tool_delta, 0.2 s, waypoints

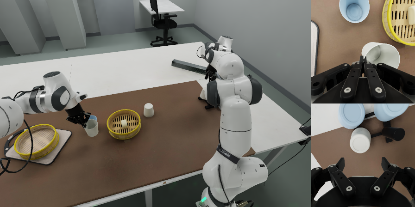R 385 729 1026, -12 99 2, 2 3 -100, 84. L -400 737 617, 12 99 0, 99 -12 6, 3. Camera 897, 0 68 74, 100 0 0

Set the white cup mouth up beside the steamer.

R518490523498514501500 L496497501501500500497
